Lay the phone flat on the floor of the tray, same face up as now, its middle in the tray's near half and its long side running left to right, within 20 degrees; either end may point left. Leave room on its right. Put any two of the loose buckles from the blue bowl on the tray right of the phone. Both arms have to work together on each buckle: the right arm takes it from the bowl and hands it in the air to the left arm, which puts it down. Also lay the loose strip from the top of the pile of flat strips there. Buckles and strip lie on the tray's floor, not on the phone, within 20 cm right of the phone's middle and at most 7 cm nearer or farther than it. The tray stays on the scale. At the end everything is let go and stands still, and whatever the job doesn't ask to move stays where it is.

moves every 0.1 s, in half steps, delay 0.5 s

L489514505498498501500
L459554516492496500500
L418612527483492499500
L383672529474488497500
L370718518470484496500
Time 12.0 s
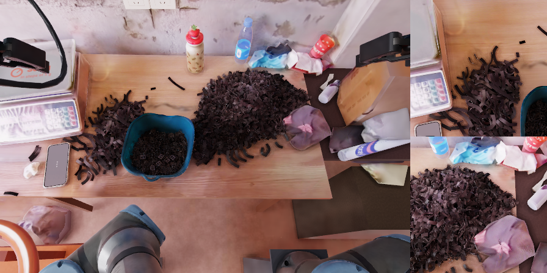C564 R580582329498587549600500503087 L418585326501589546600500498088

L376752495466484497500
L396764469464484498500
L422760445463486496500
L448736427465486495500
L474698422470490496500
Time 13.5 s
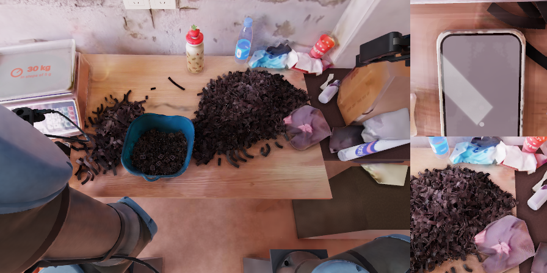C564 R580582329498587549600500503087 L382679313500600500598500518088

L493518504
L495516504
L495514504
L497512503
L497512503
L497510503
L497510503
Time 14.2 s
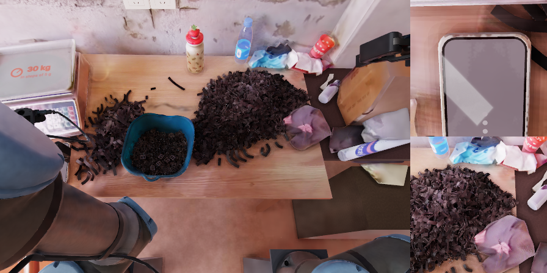C564 R580582329498587549600500503087 L381681314500600500598500518088

L498508501
L498508501
L498504501
L500506500
L500506500
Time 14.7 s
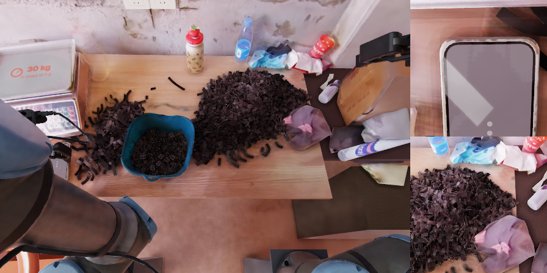C564 R580582329498587549600500503087 L380684314500600500598500518088

L500508500
L502508499
L502506499
L502506499
L501506498
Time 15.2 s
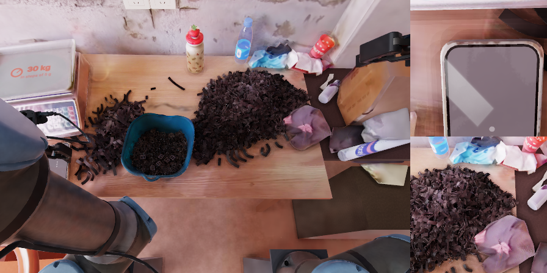C564 R580582329498587549600500503087 L380685315500600500598500518088

L501508498
L502508499
L500508500
L500506500
L500506500
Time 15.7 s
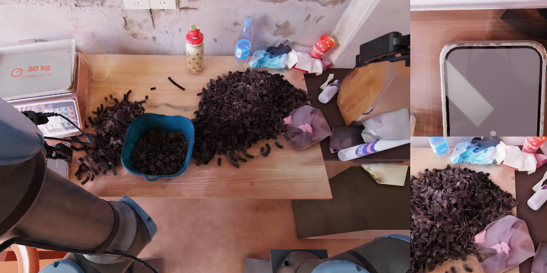C564 R580582329498587549600500503087 L380686315500600500598500518088

L501504498
hold
hold
hold
hold
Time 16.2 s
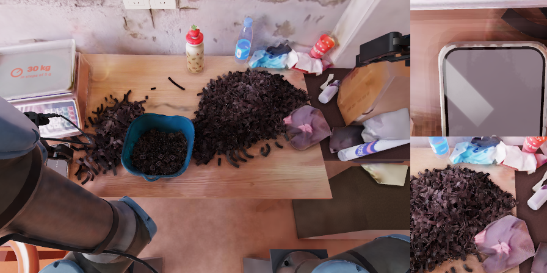C564 R580582329498587549600500503087 L379688315500600500598500518088

L500500500500500500460
L500500500500500500460
L500500500500500500460
L500500500500500500460
L500500500500500500460
L500500500500500500460
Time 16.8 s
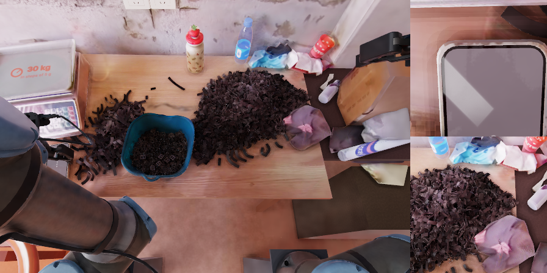C564 R580582329498587549600500503087 L380688315500600500598500518088

hold
hold
hold
hold
L500488500
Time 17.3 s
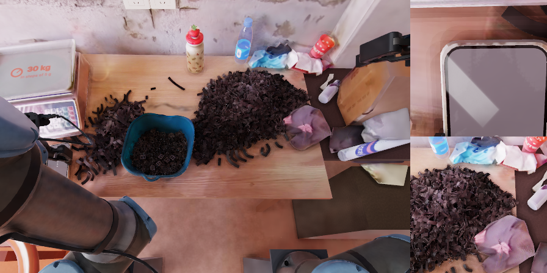C564 R580582329498587549600500503087 L380688315500600500598500518076

L500476500
L499472502
L499482502
L499494502
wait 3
L498490501502504499490
L496462499502514499490
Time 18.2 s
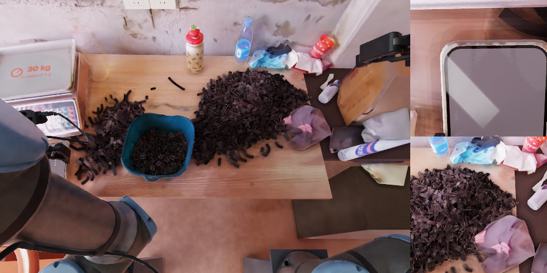C564 R580582329498587549600500503087 L380684314500600499598500518076

L495426497500528500490
L498392492501540502490
L506374484501548502490
L514368475501550502490
L521376471500548500490
L521398471500540500490
L517432481500526500490
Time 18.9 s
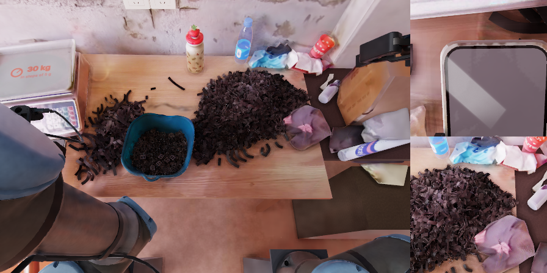C564 R580582329498587549600500503087 L380674314500600500600500503076

L508470492500512500490
L501492498
hold
hold
hold
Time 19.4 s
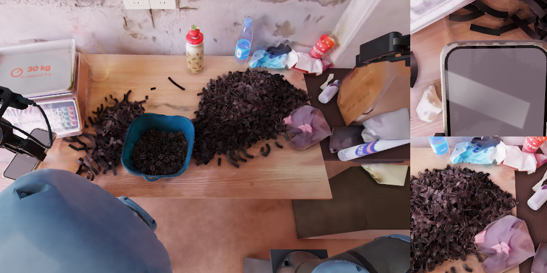C564 R580582329498587549600500503087 L384648308500600500595500470076

L493496506500502500490
L478486525500512500490
L454476552500526500490
L432468582500542500490
L414468607500552500490
L403472629500562500490
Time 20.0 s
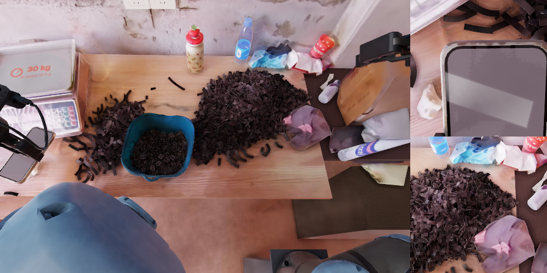C564 R580582329498587549600500503087 L384647308500600500595500468076

L398482645500568500490
L397496658499572498490
L401512663499572498490
L409528663499570498490
L421540653500566500490
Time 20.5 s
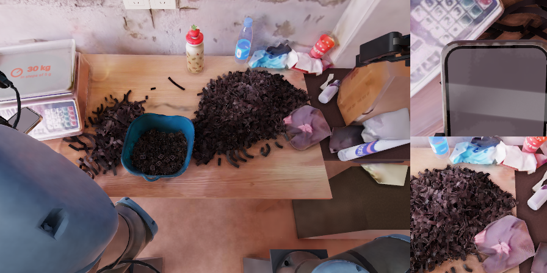C564 R580582329498587549600500503087 L368641327500600500580500440076

L435546639500560500490
L452548615500550500490
L466540586500538500490
L482528553500524500490
L494514523500512500490
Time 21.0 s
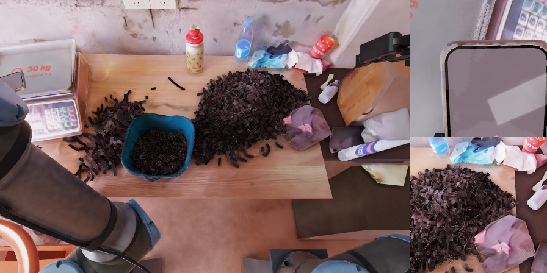C564 R580582329498587549600500503087 L346643363500600500536500407076

L500506506
hold
hold
hold
L502510501
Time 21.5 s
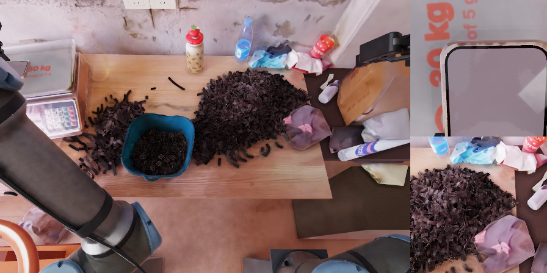C564 R580582329498587549600500503087 L338651381500600500509500400076

L502518501
L500522500
L500522500
L500518500
L501518498
L501516498
L501516498
L500514500
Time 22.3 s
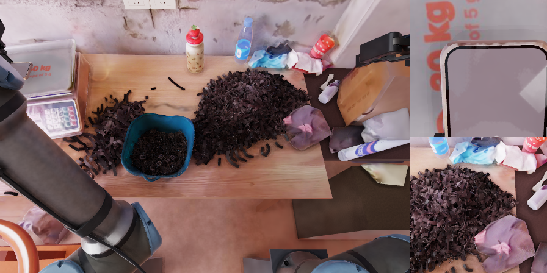C564 R580582329498587549600500503087 L338654382500600500508500400076

L502514499
L500512500
L501510498
L501510498
L501510498
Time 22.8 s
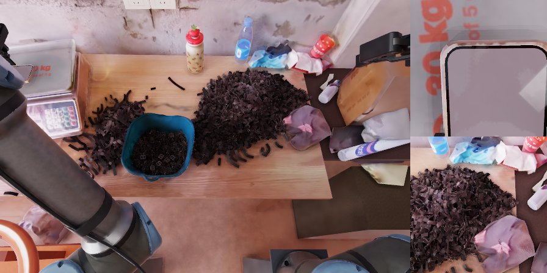C564 R580582329498587549600500503087 L338657382500600500508500400076

L500508500
L500508500
L500508500
L500508500
L501508498
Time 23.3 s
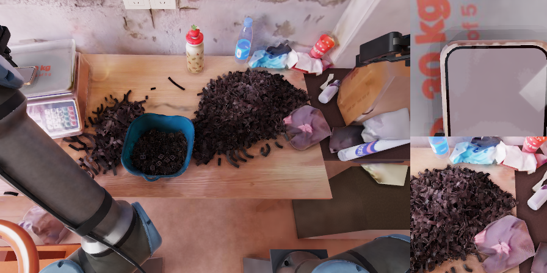C564 R580582329498587549600500503087 L338658382500600500508500400076

L501508498
L501508498
L500508500
L502508499
L502508499
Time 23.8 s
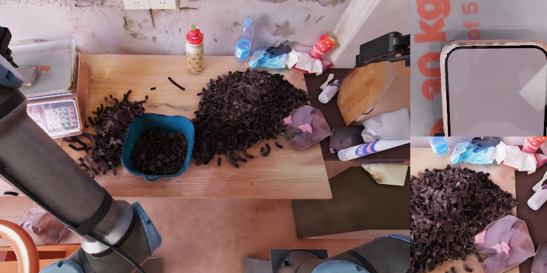C564 R580582329498587549600500503087 L338660382500600500508500400076

L501506498
L499504498
hold
hold
hold
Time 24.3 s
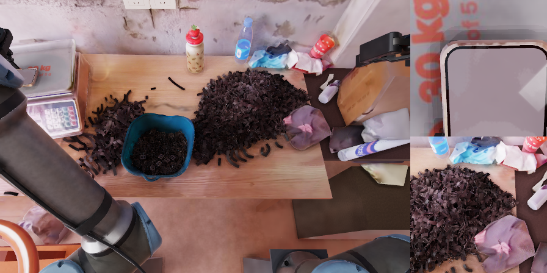C564 R580582329498587549600500503087 L338661382500600500508500400076

L500502500500500500514
L500500500500500500512
L502500499500500500512
L502500499500500500510
L502488499
L500474500
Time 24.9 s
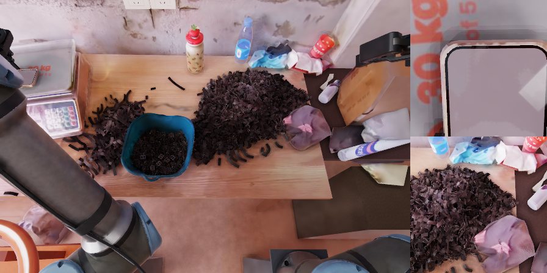C564 R580582329498587549600500503087 L338661381500600500508500400076

L500462500
L499462502
L499472502
L499486502
L500494500
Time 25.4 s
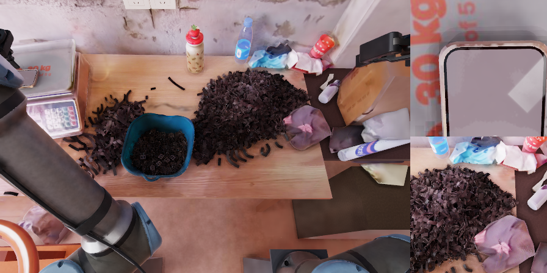C564 R580582329498587549600500503087 L338660381500600500508500400088

L500496500
L501496502
L501496502
hold
hold
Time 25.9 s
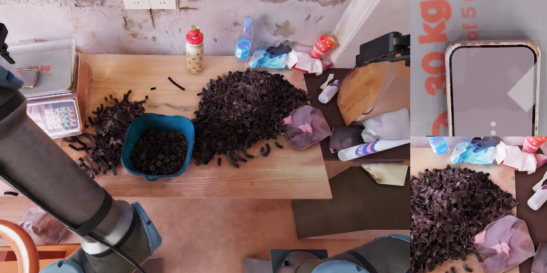C564 R580582329498587549600500503087 L338655381500600500508500400088

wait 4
L514496498500502500500
L559486494500512500500
L620476485500524500500
L679468470500536500500
L716466449500544500500
L739470426500550500500
L743480404500554500500
L730492387500552500500
L705502378500550500500
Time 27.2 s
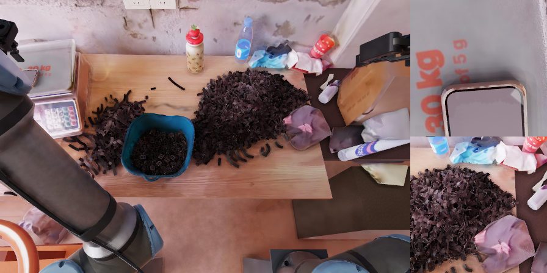C564 R580582329498587549600500503087 L356651379500600500496500400088

L669512384500542500500
L626516402500534500500
L578514437499520498500
L533506470499510498500
L508504492
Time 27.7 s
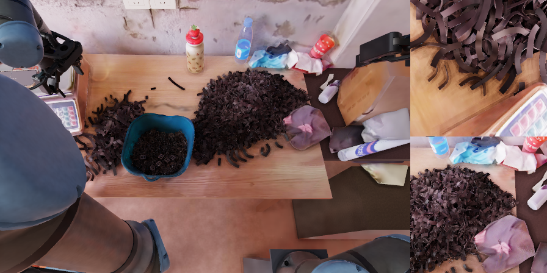C564 R580582329498587549600500503087 L409647358500600500457500410088

hold
L499504498
hold
hold
L501532512
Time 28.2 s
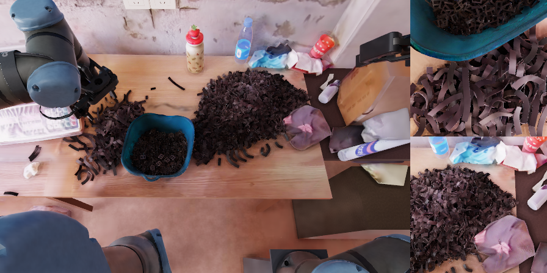C564 R580582329498587549600500503087 L426648345500600501443501418088

L505598540
L514658556
L515650546
L512582520
L503522503
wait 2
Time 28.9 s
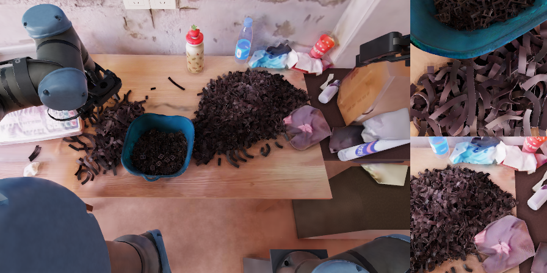C564 R580582329498587549600500503087 L427663350500600501443501418088

hold
L500506500499500502460
L500512500499500502460
L500516500500500500460
L500516500500500500460
L500514500500500500469
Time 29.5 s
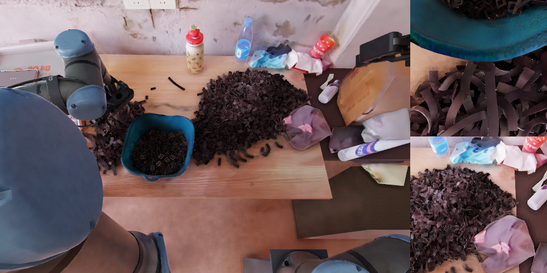C564 R580582329498587549600500503087 L428673353501600500443501418088

L500514500500500500479
L500512500500500500490
L502510499
L502510499
L500508500
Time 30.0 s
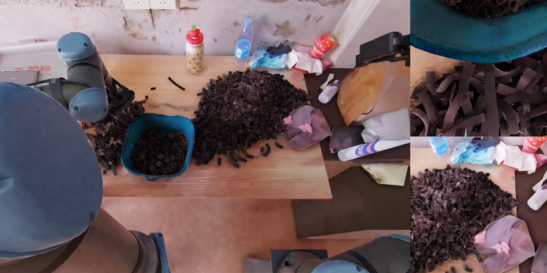C564 R580582329498587549600500503087 L428676353500600500443500418037

L500510500
L500508500
L500508500
L500506500
L499508498
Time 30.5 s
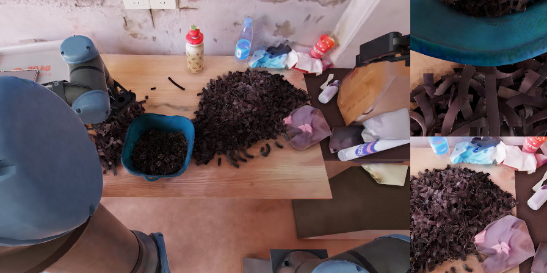C564 R580582329498587549600500503087 L428678353500600500443500418027

L499508498
L500508500
L500506500
L500508500
L500508500
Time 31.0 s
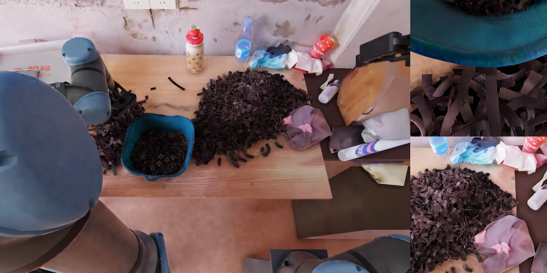C564 R580582329498587549600500503087 L428679353500600500443500418027

L500506500
hold
hold
hold
hold
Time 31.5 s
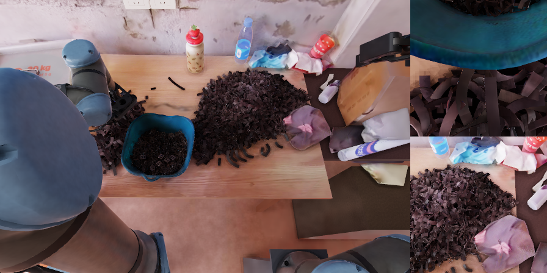C564 R580582329498587549600500503087 L428680353500600500443500418027

L500502500499500498473
L500502500499500498473
L502502499500500500474
L500500500500500500488
L500500500500500500491
L500500500500500500491
L501498502500500500491
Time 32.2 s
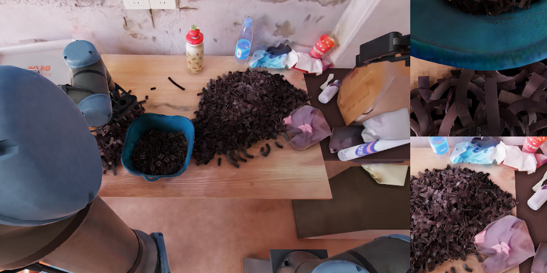C564 R580582329498587549600500503087 L428681353500600500443500418012

hold
hold
hold
hold
L500488500
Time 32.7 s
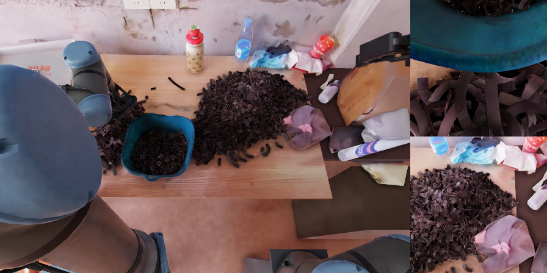C564 R580582329498587549600500503087 L428681353500600500443500418009

L500476500
L500472500
L500484500
L500494500
hold
hold
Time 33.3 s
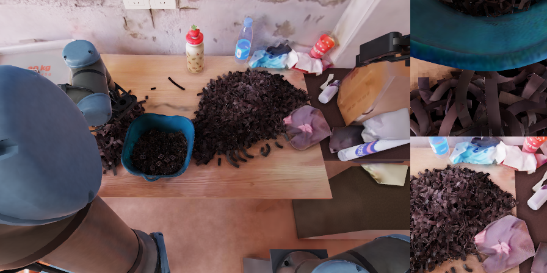C564 R580582329498587549600500503087 L428679353500600500443500418009

L489484511500496500491
L461446538500484500491
L425392567500470500491
L399348578501458502491
L393330570501456502491
L405342547500460500491
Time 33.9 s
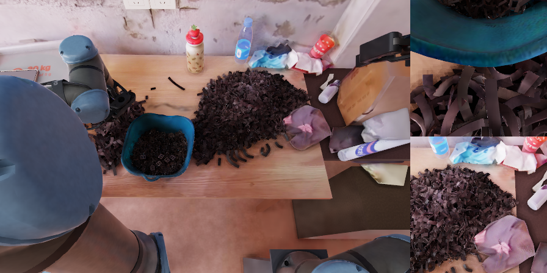C564 R580582329498587549600500503087 L428677353500600500443500418009

L434388525500474500491
L471446508500488500491
L494488502
hold
hold
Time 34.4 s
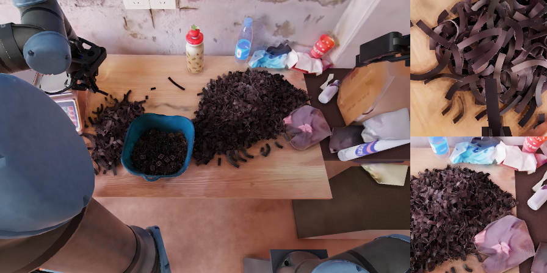C564 R580582329498587549600500503087 L408645368500600500469500405009

hold
L480504516500494500491
L429516557500478500491
L365534603500460500491
L322556621500450500491
L322566606500454500491
L368556570500466500491
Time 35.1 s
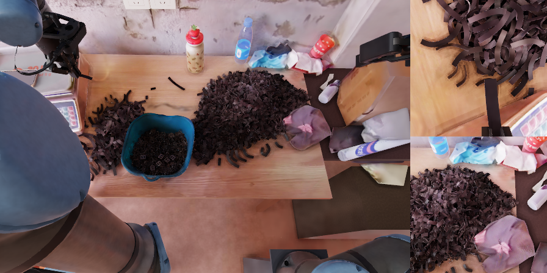C564 R580582329498587549600500503087 L404639369500600500474500403009

L436530532500484500491
L483510507
hold
hold
hold
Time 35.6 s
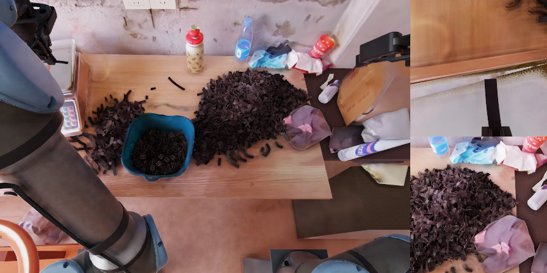C564 R580582329498587549600500503087 L370649392500600500506500400009

R500500500500500500460 L500508500
R500500500500500500460 L500514500
R500500500500500500460 L500518500
R500500500500500500460 L500516500
R500500500500500500464 L500514500
R500500500500500500474 L502514499
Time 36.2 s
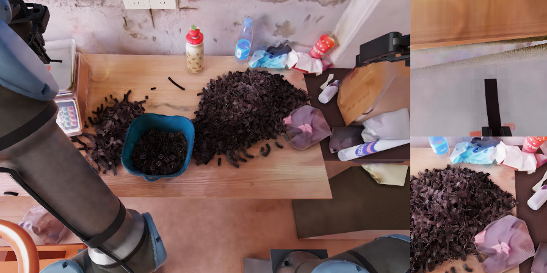C564 R580582329498587549600500503086 L368650393500600500508500400009

R500500500500500500484 L501512498
L501512498
L500510500
L500510500
L500510500
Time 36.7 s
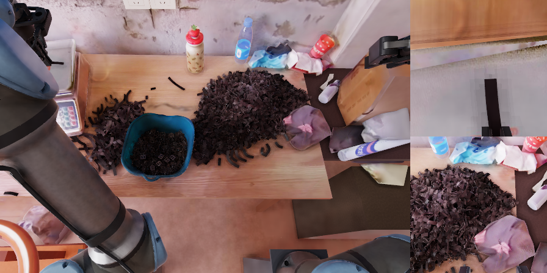C564 R580582329498587549600500503030 L368653393500600500508500400009

L500508500
L500508500
L500508500
L502508499
L501508498
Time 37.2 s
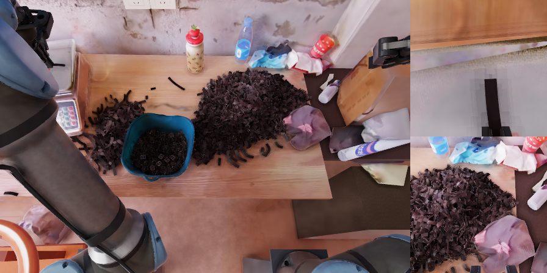C564 R580582329498587549600500503021 L368655393500600500508500400009

L501508498
L500508500
L500508500
L500508500
L500506500
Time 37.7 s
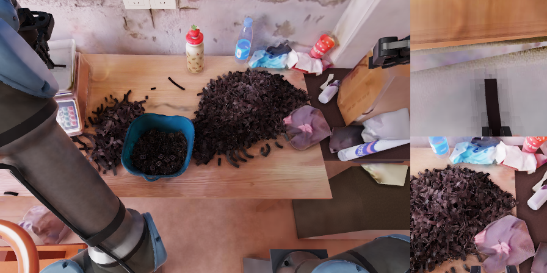C564 R580582329498587549600500503021 L368656393500600500508500400009

L500506500
L500504500
hold
hold
hold
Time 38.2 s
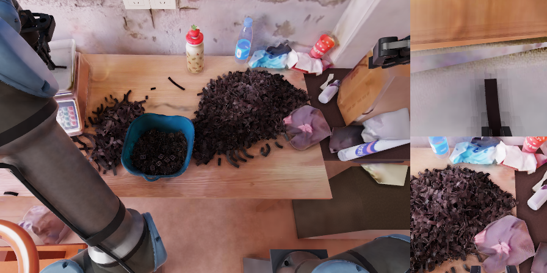C564 R580582329498587549600500503021 L368658393500600500508500400009

L502500499500500500517
L502500499500500500517
L500500500500500500517
L500498500500500500509
L500486500
L500474500
L498464501
